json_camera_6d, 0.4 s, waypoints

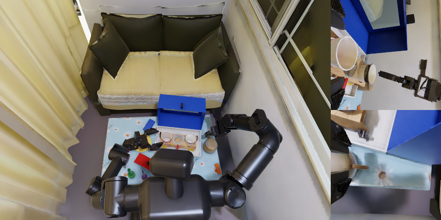R 321 181 1411, -11 35 93, 99 -7 14, 31. L -22 183 1375, 92 -21 32, 36 77 -53, 82. Camera 1392, 1 -55 -84
{"right": {"position": [0.321, 0.181, 1.411], "rotation": [-0.110, -0.935, 0.338, 0.988, -0.066, 0.140], "gripper": 0.031}, "left": {"position": [-0.022, 0.183, 1.375], "rotation": [0.137, -0.600, -0.788, 0.356, 0.772, -0.526], "gripper": 0.082}}

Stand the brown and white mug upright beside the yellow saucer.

{"right": {"position": [0.322, 0.177, 1.451], "rotation": [-0.027, -0.889, 0.457, 1.000, -0.019, 0.023], "gripper": 0.032}, "left": {"position": [-0.022, 0.183, 1.375], "rotation": [0.138, -0.600, -0.788, 0.357, 0.772, -0.526], "gripper": 0.082}}
